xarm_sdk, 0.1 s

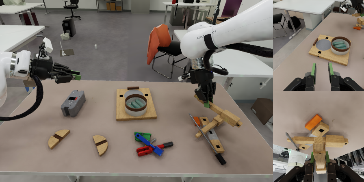R 420 -344 116, -43 -26 -86, 60 -80 -6, 21. L 472 239 220, 42 -80 -43, -89 -46 0, 31. Camera -78 -1 563, 79 -2 -61, -1 -100 3
right.set_servo_cartesian([420.5, -344.1, 115.9, -176.0, 30.0, 38.7])
right.set_gripper_position(217)
left.set_servo_cartesian([472.0, 238.8, 220.2, -179.8, -64.4, -62.5])
left.set_gripper_position(322)

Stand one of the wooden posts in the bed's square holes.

right.set_servo_cartesian([431.5, -333.7, 126.7, -176.5, 28.2, 37.9])
right.set_gripper_position(0)
left.set_servo_cartesian([471.9, 238.8, 220.2, -179.8, -64.4, -62.6])
left.set_gripper_position(328)
